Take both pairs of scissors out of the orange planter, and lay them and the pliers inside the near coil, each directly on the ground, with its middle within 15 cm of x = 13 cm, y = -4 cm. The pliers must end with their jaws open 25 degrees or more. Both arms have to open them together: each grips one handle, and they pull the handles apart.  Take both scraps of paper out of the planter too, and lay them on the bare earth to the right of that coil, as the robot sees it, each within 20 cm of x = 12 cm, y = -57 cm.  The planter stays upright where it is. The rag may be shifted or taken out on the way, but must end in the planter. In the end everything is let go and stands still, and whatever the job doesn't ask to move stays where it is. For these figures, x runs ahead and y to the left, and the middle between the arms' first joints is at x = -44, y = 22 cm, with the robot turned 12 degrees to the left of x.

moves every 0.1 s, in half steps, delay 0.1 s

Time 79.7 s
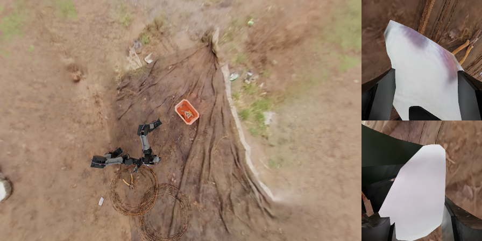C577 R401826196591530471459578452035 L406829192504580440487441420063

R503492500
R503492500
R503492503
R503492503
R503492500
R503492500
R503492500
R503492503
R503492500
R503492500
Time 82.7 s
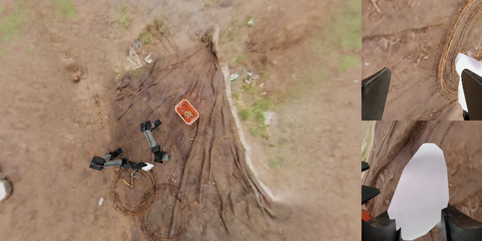C577 R399821176587526457456580460026 L444820205513584447469453417078

R454532340482526522490 L651518606534542476500
R460532336482524522490 L642512617533542478500
R464536337484524523490 L636508625532542482500
R453548341487524526490 L624502636530544485500
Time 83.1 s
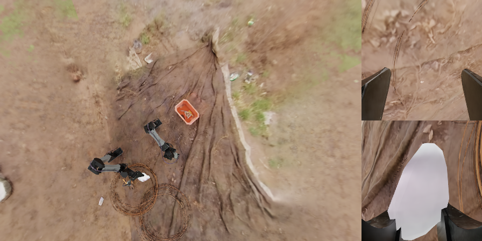C577 R392820151577525441447577464026 L468821217517587454455465418078

R445552345489524527490 L618498644528544487500
R428552350491524527490 L606490652528544491500
R417550354491524527490 L595486656526544493500
R403550363493524528490 L583484662524542496490
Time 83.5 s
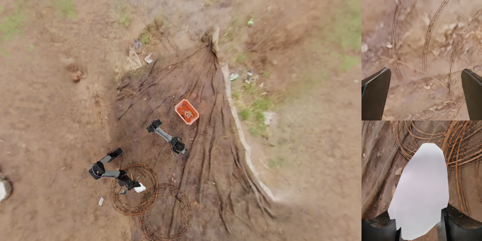C577 R382821125563525426437572470026 L492819236519589460441477422078

R394552371496524527490 L571486667521542499490
R383554380496522527490 L557490672520542501486
R375556387499522527490 L549494675516542503492
R370556393500522528490 L531498674515542504488
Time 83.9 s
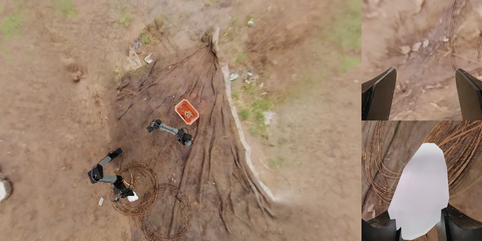C577 R360823100544525414427565481026 L512816265521591463429488431061

R370554393501520527490 L522500670512542504492
R371552396501520527490 L509506661509540505488
R368556396503520525490 L499508654505540504493
R362560407506520525490 L487514644505538504490
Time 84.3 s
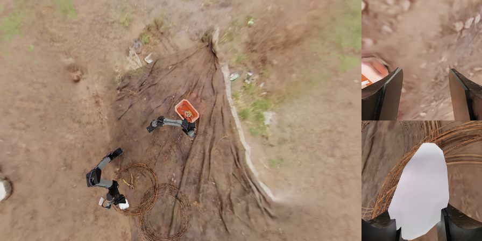C577 R338824082527524407420560492026 L521816292521591464420495440046

R357562413506520525490 L482516634503536503494
R350562428508522525490 L475520621500532503490
R345562437508522525490 L474522612499530502494
R339564455511522524490 L468522603497528503493
